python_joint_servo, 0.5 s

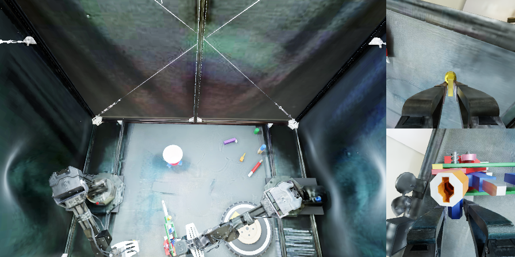R joints 26 26 3 -13 24 19, -239 50 61, -19 56 -81, 95 32 0, 20. L joints -64 3 35 20 55 -2, -235 281 55, 15 -24 -96, -26 93 -27, 6. Camera -213 27 1238, 44 -1 -90, 1 -100 2
right.servo_j([0.450, 0.455, 0.056, -0.234, 0.423, 0.330])
right.gripper.move(0.020)
left.servo_j([-1.110, 0.048, 0.617, 0.347, 0.968, -0.034])
left.gripper.move(0.006)

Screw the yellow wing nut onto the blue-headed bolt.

right.servo_j([0.468, 0.405, 0.203, -0.452, 0.234, 0.537])
right.gripper.move(0.007)
left.servo_j([-1.122, 0.090, 0.487, 0.667, 1.093, -0.992])
left.gripper.move(0.000)
